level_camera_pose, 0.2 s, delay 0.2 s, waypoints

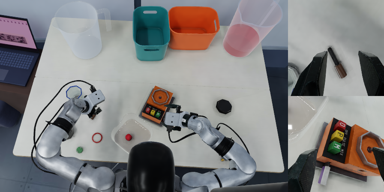R 99 857 300, -68 60 42, 15 -45 88, 66. L -187 894 346, 34 88 33, 54 11 -84, 36. Camera 990, 1 91 41, 100 -1 0
R525714325432560542515455588066 L453723337534588533554511416036

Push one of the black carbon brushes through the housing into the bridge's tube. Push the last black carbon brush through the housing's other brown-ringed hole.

R526715317430570514467451581055 L445735333522595521583493444034
